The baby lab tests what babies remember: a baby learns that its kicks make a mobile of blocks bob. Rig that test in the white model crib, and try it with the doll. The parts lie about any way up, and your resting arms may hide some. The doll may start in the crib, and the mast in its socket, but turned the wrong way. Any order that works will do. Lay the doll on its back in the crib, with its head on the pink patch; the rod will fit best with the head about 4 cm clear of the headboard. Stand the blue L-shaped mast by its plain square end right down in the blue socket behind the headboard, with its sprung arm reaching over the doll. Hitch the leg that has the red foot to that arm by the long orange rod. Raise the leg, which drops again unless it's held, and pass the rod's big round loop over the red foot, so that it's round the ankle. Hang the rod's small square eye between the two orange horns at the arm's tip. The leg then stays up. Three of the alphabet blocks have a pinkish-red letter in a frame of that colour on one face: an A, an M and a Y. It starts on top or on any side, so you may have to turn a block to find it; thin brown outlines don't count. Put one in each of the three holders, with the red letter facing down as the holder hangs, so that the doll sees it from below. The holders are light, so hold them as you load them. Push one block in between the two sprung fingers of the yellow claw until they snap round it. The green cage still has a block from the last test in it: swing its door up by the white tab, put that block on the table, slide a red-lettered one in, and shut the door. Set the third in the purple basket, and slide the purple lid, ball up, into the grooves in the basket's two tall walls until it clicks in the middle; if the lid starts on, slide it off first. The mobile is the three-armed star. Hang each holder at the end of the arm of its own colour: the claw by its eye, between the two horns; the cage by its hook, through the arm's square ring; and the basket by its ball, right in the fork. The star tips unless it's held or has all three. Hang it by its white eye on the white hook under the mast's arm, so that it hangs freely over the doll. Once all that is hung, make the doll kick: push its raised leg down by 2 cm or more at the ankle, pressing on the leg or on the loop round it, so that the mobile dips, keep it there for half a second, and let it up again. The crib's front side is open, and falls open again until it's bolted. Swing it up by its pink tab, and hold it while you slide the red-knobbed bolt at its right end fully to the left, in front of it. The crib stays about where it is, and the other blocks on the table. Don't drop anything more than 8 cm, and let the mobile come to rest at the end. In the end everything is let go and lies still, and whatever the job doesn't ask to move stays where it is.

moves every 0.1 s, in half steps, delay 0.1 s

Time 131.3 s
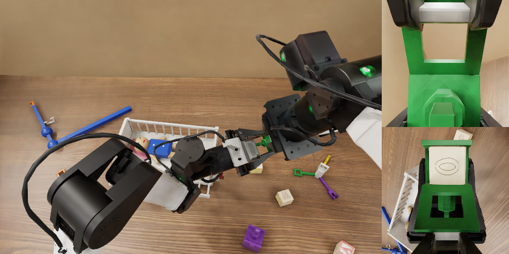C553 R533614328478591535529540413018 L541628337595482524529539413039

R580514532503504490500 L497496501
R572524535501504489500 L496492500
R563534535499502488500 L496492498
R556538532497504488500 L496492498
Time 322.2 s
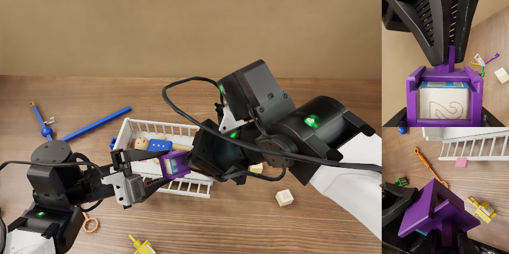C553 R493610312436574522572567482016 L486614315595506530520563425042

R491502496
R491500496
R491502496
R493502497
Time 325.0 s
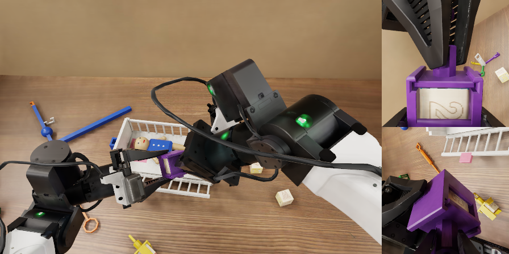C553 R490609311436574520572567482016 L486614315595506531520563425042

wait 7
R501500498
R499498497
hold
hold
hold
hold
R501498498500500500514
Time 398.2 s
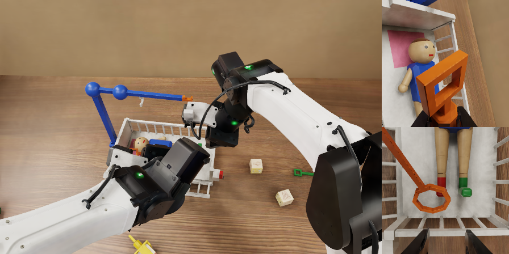C553 R504646348466594508514497599027 L470637337471552580528425560013

R487518500494502495500 L500496513
R489516504495502496500 L501496512
R490516502 L501496512
R490516502 L501496512
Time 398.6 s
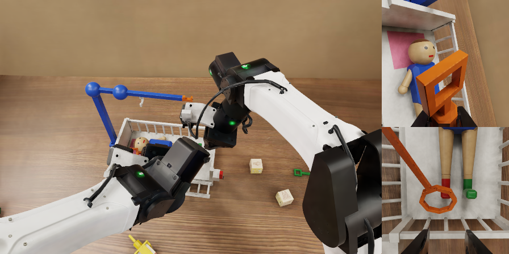C553 R504646347466594507515498599027 L471637338471552580528425560013

R490516502 L498496508
R493514501 L497496505
R496508503 L496496503
L497496501
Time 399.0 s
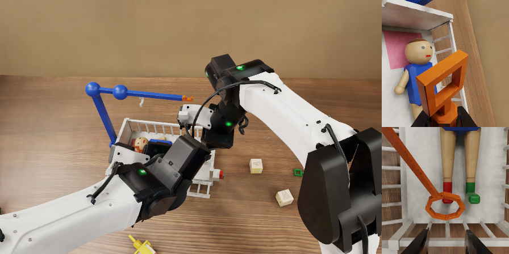C553 R502648347467594505515500599027 L471637338470552580528425559013

hold
hold
hold
hold
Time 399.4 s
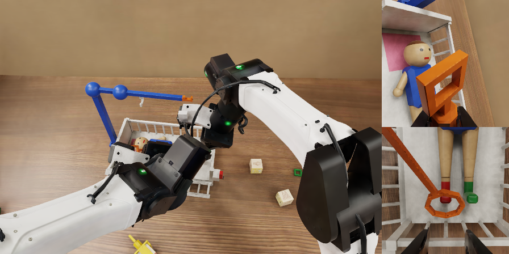C553 R503648348468595505515500599027 L471636339469551580529424559013

hold
R498510499 L500500500
R496518498498500499500 L499498502
R495524496 L497508501498502499490
R495528496 L495518497496502500490
R495528496 L495526496
R499528493 L495536493493502501490
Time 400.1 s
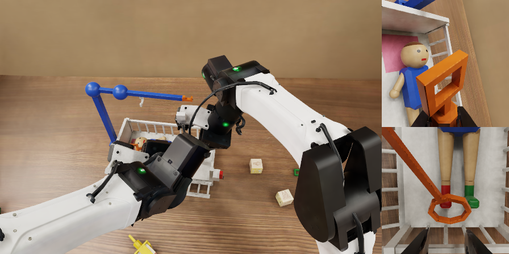C553 R501649348468594506515499599027 L470636340469550581527423558013

R500532491495500496500 L493544492493502501490
R500534491495500497500 L490550488491504500490
R499534493 L489556486489504504490
R502532492 L490554484489504504490
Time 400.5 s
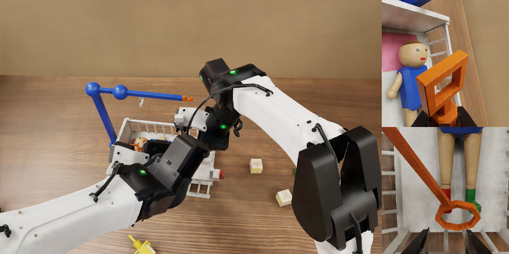C553 R500652348468595505515500599027 L470638340470550581526422557013

R502530492 L492552485489504504490
R502526492 L490546484489504504490
R499528493 L493546488490504502490
R496530494 L494546488491504500490
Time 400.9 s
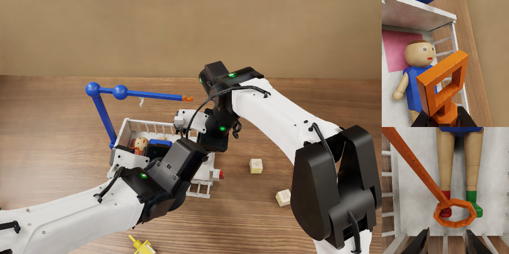C553 R500653348468595505515500599027 L470641340470550581526422557013

R496532494 L494548488493504501490
R499528493 L491544487490504502490
R502522492 L490540484488504506490
R503518493 L488538483488504506490
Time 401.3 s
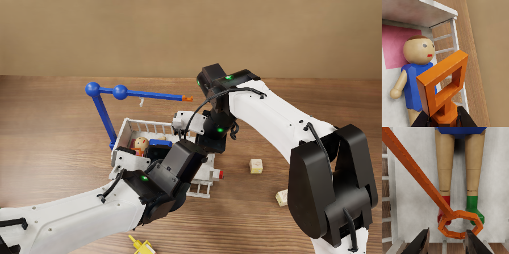C553 R499655349468595505515500599027 L471642341471549582524421556013

R503516493 L488538483488504506490
R503516493 L488538483488504506490
R503514493 L488536483488504506490
R503508495 L488534483488504507490
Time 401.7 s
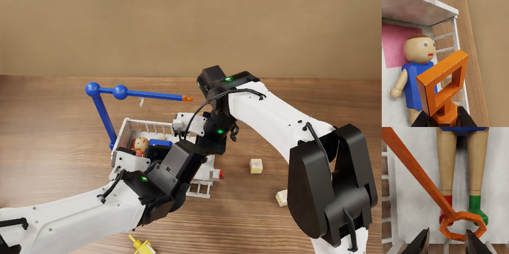C553 R499657348469595504515501599027 L471643341472549582523420556013

R501504498 L489528486489502508490
L488524488491502509490
L489520490493502510490
L489520490493502510490
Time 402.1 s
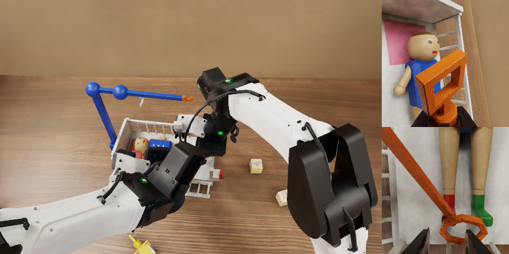C553 R500657348469595503515501599027 L471644341473550582522420556013

L489520490492502512490
L489518490492502512490
L489518490492502512490
R504490502504500502500 L492520489492502512490
R508480506505502503500 L497520488491502514490
R511470505 L497512488491502514490
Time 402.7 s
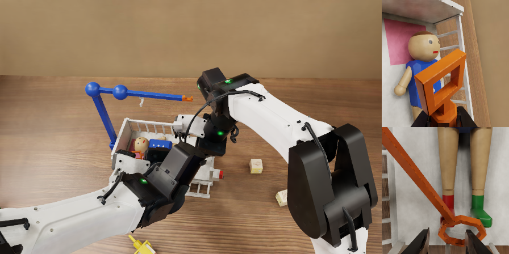C553 R500658348469595503515501599027 L471644340473550582522420556014

R512458508505500503500 L496504489493502514490
R513452506505500503500 L498496490493502514490
R511442510509500504500 L500490491493504514490
R510434516511500505500 L499484493496504513490
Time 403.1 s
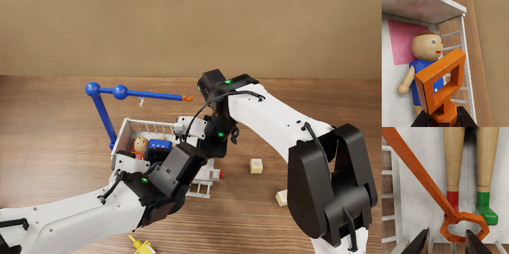C553 R500658346470595501515503599027 L470645339470553579526425560014

R513428515513500506500 L506472501502502505490
R512432517513500506500 L517454511509500495490
R512440512511500505500 L519446511512500494490
R507442512513500506500 L521442512512498493490
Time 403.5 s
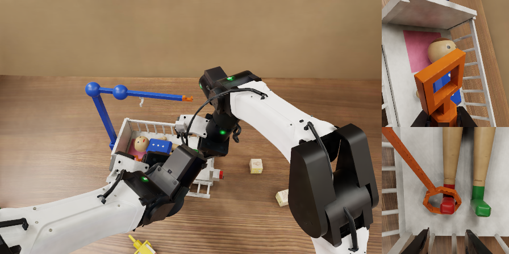C553 R501656346470596500516505599027 L468646337468555577531429563014

R506442514513498506500 L520442514515498492490
R506442514513498506500 L520438514515498492490
R506442514513498506500 L519434511514498494490
R504444515513500506500 L520430510514498494490
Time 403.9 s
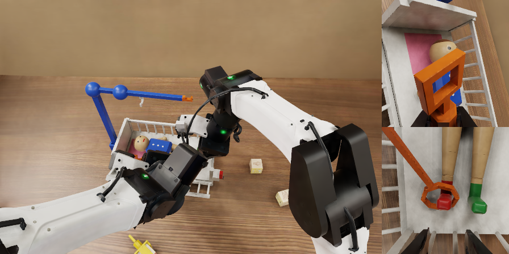C553 R502656346471596500516505599027 L468645337467556576533431565014

R504444515513500506500 L521432512517498493490
R503450512513500506500 L520436514519498489490
R501466507509500504500 L521438517520498487490
R501488503 L521438517520498487490
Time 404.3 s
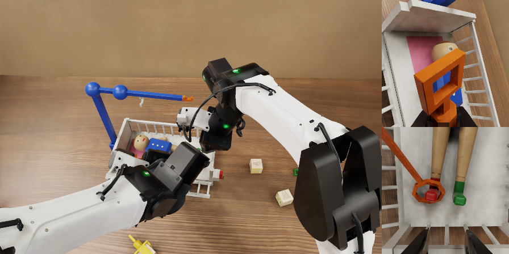C553 R502649348468595506516499599027 L468644336466556575534433566014

L521438517520498487490
R499508497 L521438517520498487490
R499506497 L518446513517498488490
R499508497 L514462509513498491490
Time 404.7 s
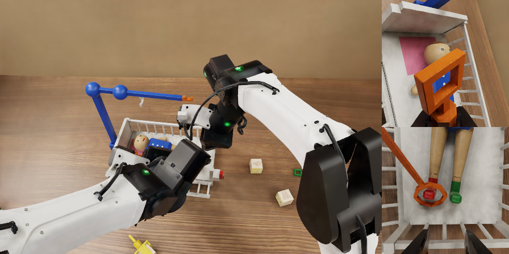C553 R502648348468595506516499599027 L470639338467553578533429562014

R499508497 L506482505507498495490
R499506497 L503494504504498495490
R500508496 L504498502
R499506497 L504498502
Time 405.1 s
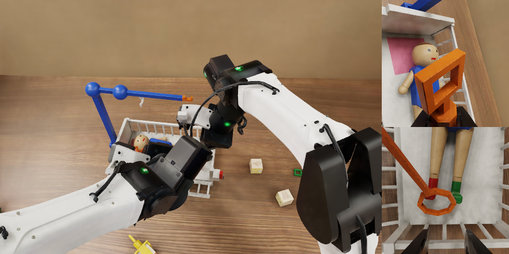C553 R502648348468595506516499599027 L470637338468552579532427561014

R499508497
R501506498
R501506498
R501506498
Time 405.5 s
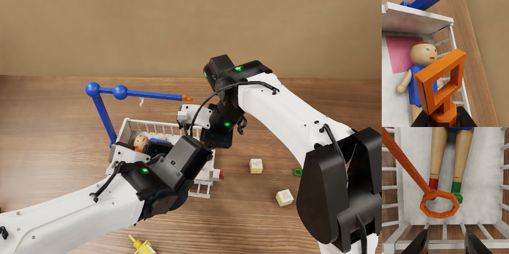C553 R502648348468594506516499599027 L470637338468551579531426560014

R501506498
R501506498
R501506498
R501506498
R501506498
R501506498
R501506498
R501506498
R501504498
R501504498
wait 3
L492502498498502499490
L485504495498504499490
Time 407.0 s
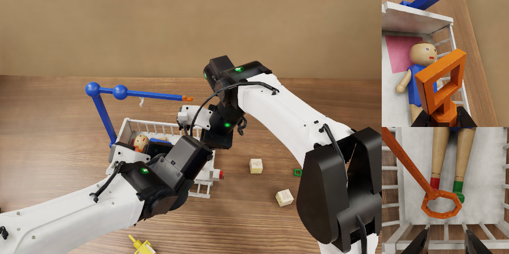C553 R502649348468595506515499599027 L471636338468551580530426560013

L479508492497506501490
L473522487493506505490
L473532491488512510490
L479530498491520509490
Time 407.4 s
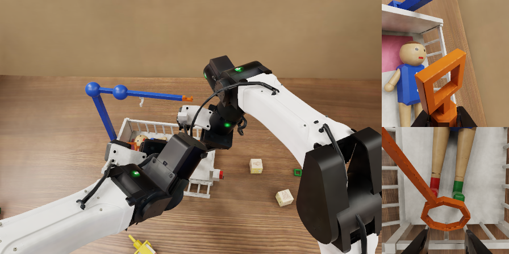C553 R502649348468595506515499599027 L470633339473548583528421555013

L483524503491526509490
L484528497488522512490
L488536492485516513490
L492540489486510511490
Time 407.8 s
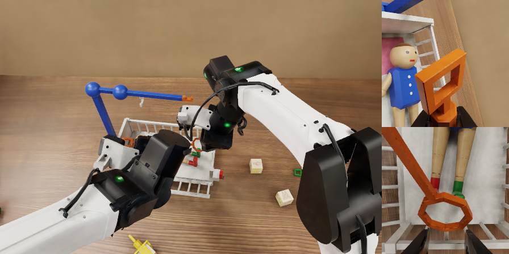C553 R502649348468595506515499599027 L469632340479548585533421552013

L489538490488508510490
L489536490489504508490
L487536489489504508490
L490526493492502507490
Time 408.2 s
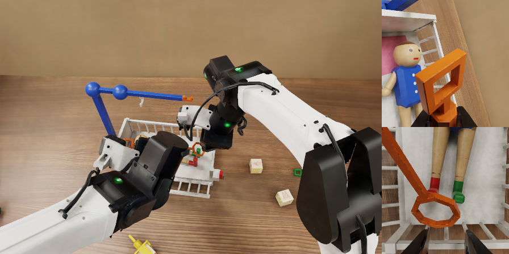C553 R502649348468595506515499599027 L468634340480549585535423553013

L494518495494502504490
L496510498
L498508499
L498504499
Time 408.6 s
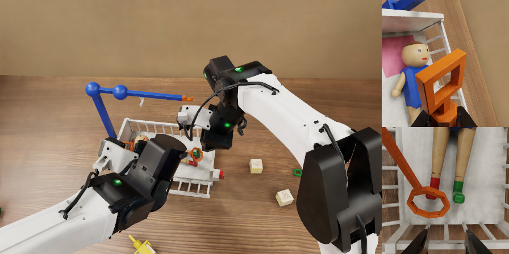C553 R502649348468595506515499599027 L468636339480551584537425554013

hold
hold
R496502489498502499500 L501502498
R493506479496504498500 L502502496499500502490
R489504477498508499500 L502502496
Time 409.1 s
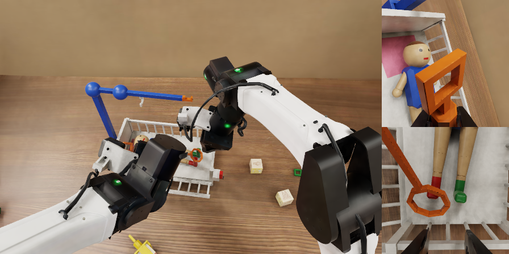C553 R503652345469595502517503598027 L467636339480551583537425555013

R484494483504514502500
R478480485508516502500 L504500497502500501490
R478468485510518503500
R479460497513516502500 L496508498
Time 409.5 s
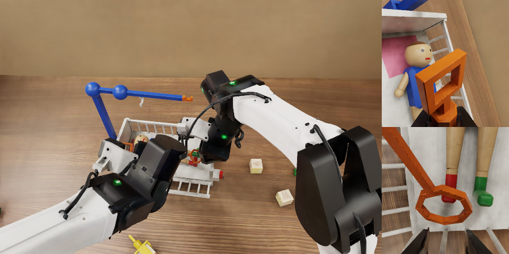C553 R501657342470595501523507597027 L467637339480552583537426555013

R483462507514514503500 L492516498501498503490
R487470509514508503500 L493520501
R489474508513506500500 L496520503
R490474506513502500500 L496522503500500500490
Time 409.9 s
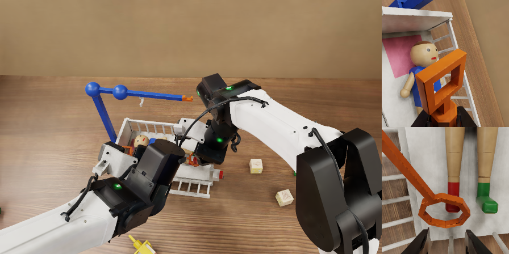C553 R500657342470595503529506596027 L467639338480551584537425555013

R488474507513500500500 L494526504
R488478506511500501500 L496526505
R489480508511500501500 L498526504
R490484506511500501500 L499526502
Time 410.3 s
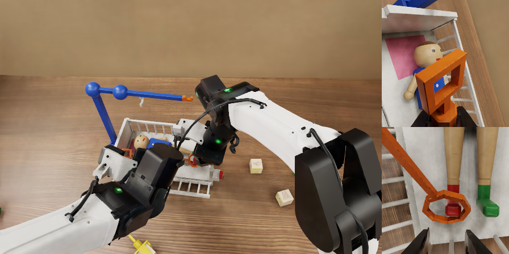C553 R499658342470595504529505595027 L466642338480551584537425555013

R488484506509500500500 L499522502
R488488506509498500500 L500522504
R485490508511498501500 L501522507498500499490
R484492510512498499500 L503520508501500498490
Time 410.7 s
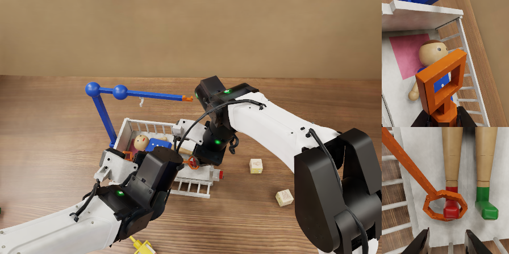C553 R499658343469595506529504595027 L466645338480551584537425555013

R487492505510498498500 L502516505
R489492504507500499500 L500512504
R494492504507500499500 L500508504
R493490505507500499500 L502506505
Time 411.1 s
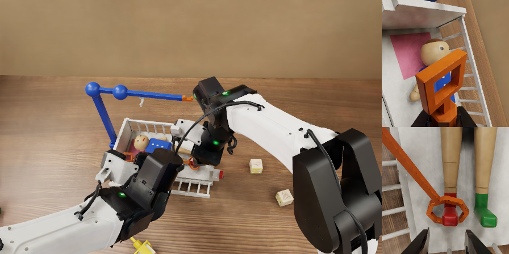C553 R498659343469595506529503596027 L466646339480550584536424554013

R493488505507500499500 L503506504
R493488505507500499500 L503506504
R495488506507500499500 L503504504
R496488503
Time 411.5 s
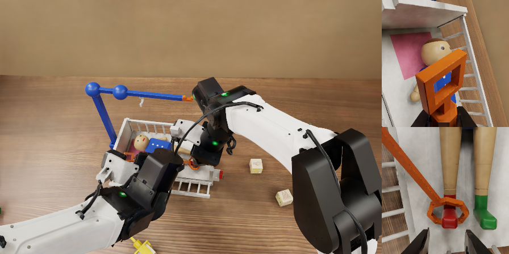C553 R497659343469595507529502596027 L466647339480551584536425555013

R498488504
R499488502
R499488502
R499488502
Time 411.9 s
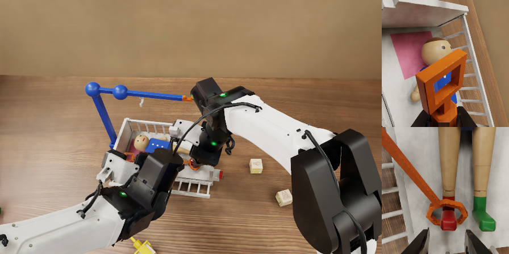C553 R497659344470595508529501596027 L466647339480551584536425555013

R499488502
R499490502
R499492502
R500496500
